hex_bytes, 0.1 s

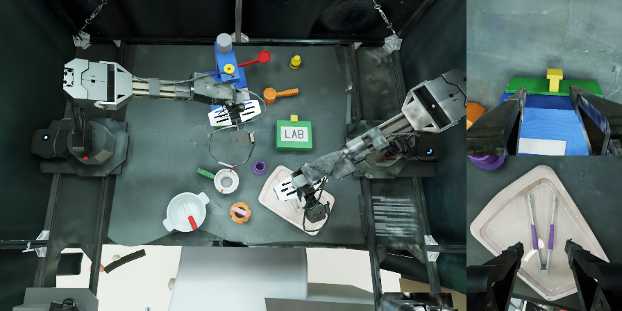R 197 931 158, 1 100 -2, 93 -1 36, 50. L 21 902 364, 12 99 1, -96 12 -23, 40. Camera 983, 1 96 27, 100 -1 0

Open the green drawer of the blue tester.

80080080080080080034E80280D8267C680181C5F4
